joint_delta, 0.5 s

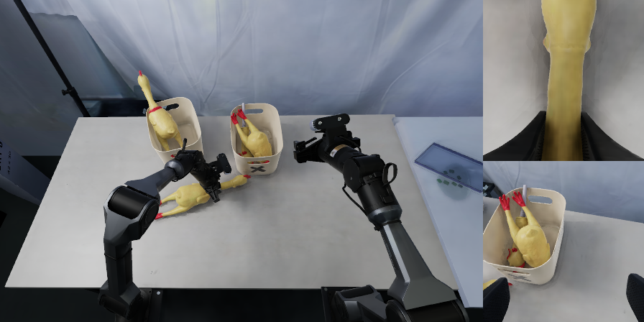R joints 11 73 -68 7 38 -6, 366 -207 327, 77 21 -60, 26 -97 0, 99. L joints -24 122 -80 -19 46 58, 380 87 30, 7 -25 -97, -93 -37 3, 23. Camera -85 -30 929, 54 3 -84, 1 -100 -2

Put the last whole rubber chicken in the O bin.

R500500500500500500501 L503443467520576472477
